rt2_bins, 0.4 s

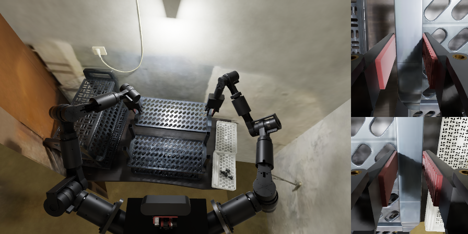R 612 -289 360, 5 0 -100, -10 -100 0, 28. L 628 232 349, 21 -3 -98, -10 -99 0, 29. Camera -93 -11 1461, 52 -2 -85, 0 -100 3

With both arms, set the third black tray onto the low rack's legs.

0 129 133 147 128 128 129 255 126 133 146 128 128 129 185
